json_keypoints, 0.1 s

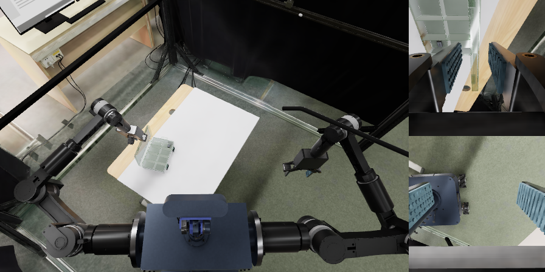R 275 -431 288, -1 1 -100, -4 -100 -1, 84. L 511 302 201, 29 -3 -96, 23 97 4, 30. Camera -106 -17 1291, 50 -1 -87, -1 -100 1
{"right": {"points": [276.2, -432.6, 408.2, 277.3, -379.0, 288.8, 272.7, -483.3, 287.7]}, "left": {"points": [476.8, 305.5, 316.2, 516.8, 325.8, 202.2, 505.4, 277.3, 200.4]}}

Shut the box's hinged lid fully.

{"right": {"points": [274.2, -432.5, 407.3, 275.4, -378.9, 287.9, 270.7, -483.2, 286.7]}, "left": {"points": [475.8, 303.9, 310.6, 517.2, 326.1, 197.1, 504.9, 275.2, 194.7]}}
